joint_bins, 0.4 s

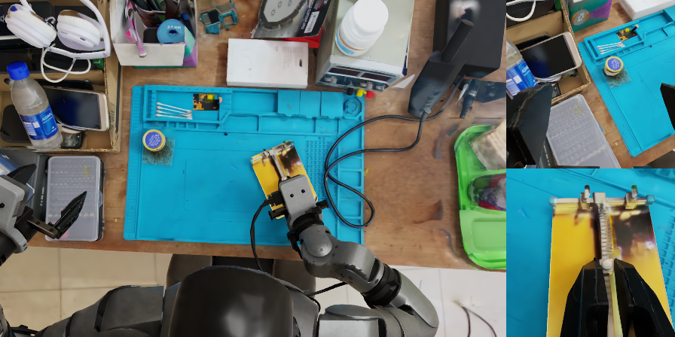R joints -9 -44 34 -51 66 48 -48, 210 -64 26, 68 34 -66, 46 -89 2, 10. L joints 40 65 104 -36 -62 85 -59, 160 281 217, 73 -32 -60, -36 -93 5, 80. Camera 152 15 853, 9 -2 -100, 10 -99 3

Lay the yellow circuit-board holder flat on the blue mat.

129 128 129 129 126 127 130 0 128 128 128 128 128 128 128 255
